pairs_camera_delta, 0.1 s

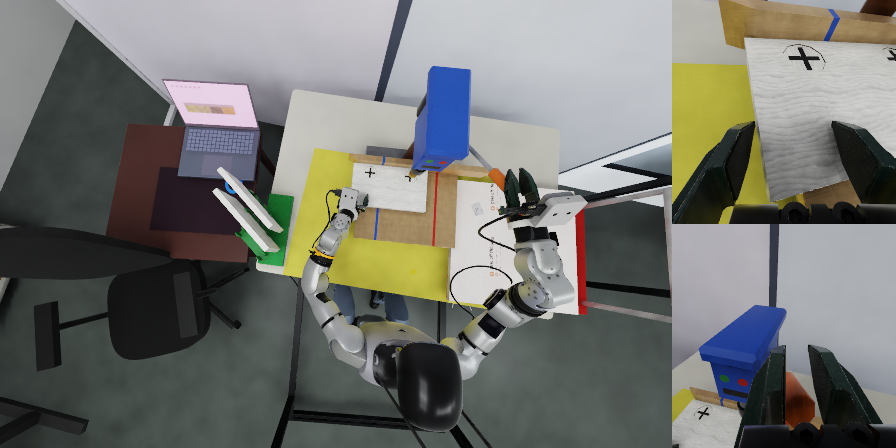R 351 -97 447, -8 -98 18, 99 -10 -7, 17. L 75 -103 790, 38 -70 60, 92 30 -24, 60. Camera 884, 0 -13 -99

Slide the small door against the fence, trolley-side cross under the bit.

R: position x=+0 y=+0 z=+0 rotation rx=+0.1 ry=+0.0 rz=+0.0 grip=-1 | L: position x=-7 y=-4 z=-11 rotation rx=+2.6 ry=-0.6 rz=+0.7 grip=-1
